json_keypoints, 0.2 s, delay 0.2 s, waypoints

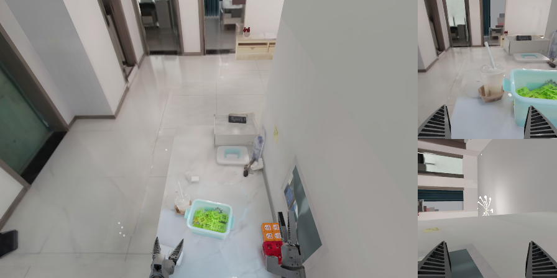R 320 -255 467, 91 -2 41, -41 1 91, 119. L 337 250 174, 92 -8 -38, -10 -100 -2, 119. Camera -51 38 1292, 70 0 -72, -3 -100 -2
{"right": {"points": [210.8, -252.5, 417.2, 348.8, -255.4, 403.2, 291.5, -254.6, 530.1]}, "left": {"points": [226.3, 259.5, 219.2, 330.2, 180.5, 172.0, 343.6, 319.2, 175.2]}}

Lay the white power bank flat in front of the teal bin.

{"right": {"points": [210.8, -252.1, 417.6, 348.8, -255.1, 403.7, 291.4, -254.2, 530.5]}, "left": {"points": [234.5, 290.0, 213.0, 311.2, 193.4, 149.6, 360.5, 322.6, 164.9]}}
